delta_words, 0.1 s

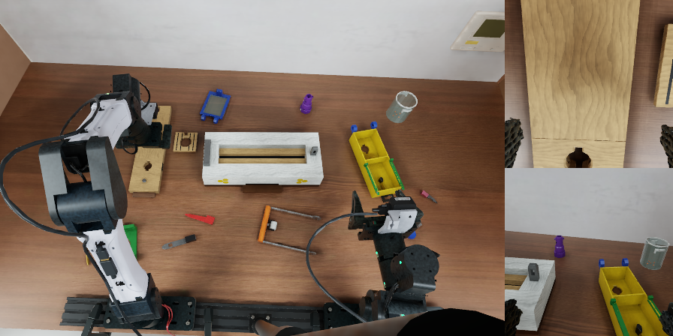R 286 651 262, -3 8 100, 100 -7 3, 89. L -266 781 466, 1 98 21, 100 -1 -1, 89. Camera 836, 2 89 45, 100 -2 0

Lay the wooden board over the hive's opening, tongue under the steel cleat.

R right 0 L left 6 up 12 away 2 tipaway 3 open 1
